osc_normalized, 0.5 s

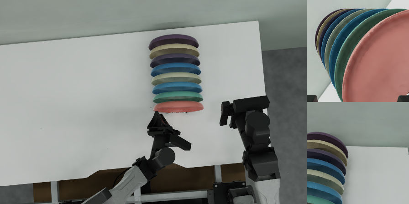R 338 -297 347, 78 3 -63, 2 -100 -2, 73. L 340 -57 153, 89 -32 -31, -45 -57 -69, 23. Camera 320 -40 1415, 6 0 -100, -12 -99 0

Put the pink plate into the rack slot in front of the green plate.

[0.000, 0.000, 0.000, 0.000, 0.000, 0.000, -0.98, -0.172, 0.089, 0.098, 0.001, -0.005, -0.003, 0.40]
